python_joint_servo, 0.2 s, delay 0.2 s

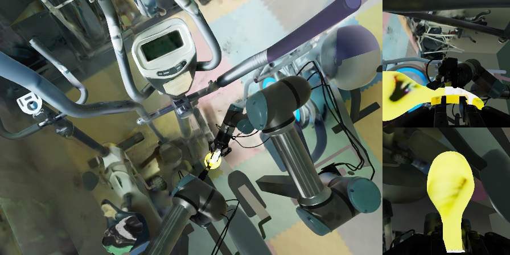R joints 88 -15 102 -130 -47 -148, 366 -85 671, -52 70 -50, -80 -59 0, 31. L joints 27 26 83 -288 -93 -273, 343 -31 708, 40 -92 0, 4 2 100, 24. Camera 359 74 2074, 16 -10 -98, -52 -85 0
right.servo_j([1.536, -0.253, 1.772, -2.270, -0.829, -2.575])
right.gripper.move(0.031)
left.servo_j([0.464, 0.446, 1.441, -5.035, -1.622, -4.757])
left.gripper.move(0.024)

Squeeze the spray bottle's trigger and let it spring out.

right.gripper.move(0.000)
left.servo_j([0.465, 0.455, 1.467, -5.071, -1.625, -4.757])
